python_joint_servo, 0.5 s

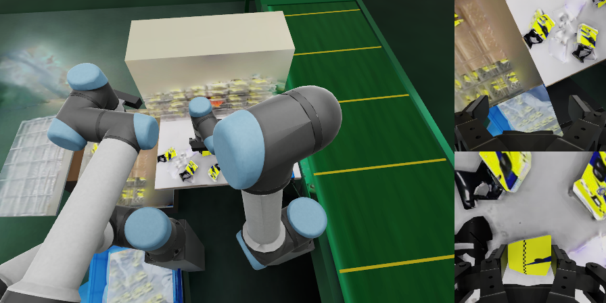R joints -157 -75 128 -143 -90 204, 354 66 22, 0 -1 -100, 2 100 -1, 45. L joints -193 -124 129 -95 -90 12, 277 303 242, -1 0 -100, -43 -90 0, 85. Camera -157 4 924, 48 -2 -88, -7 -100 -1
right.servo_j([-2.745, -1.310, 2.242, -2.497, -1.571, 3.563])
right.gripper.move(0.045)
left.servo_j([-3.377, -2.159, 2.255, -1.661, -1.572, 0.213])
left.gripper.move(0.085)

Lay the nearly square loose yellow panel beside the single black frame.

right.servo_j([-2.746, -1.313, 2.243, -2.496, -1.571, 3.563])
right.gripper.move(0.056)
left.gripper.move(0.084)
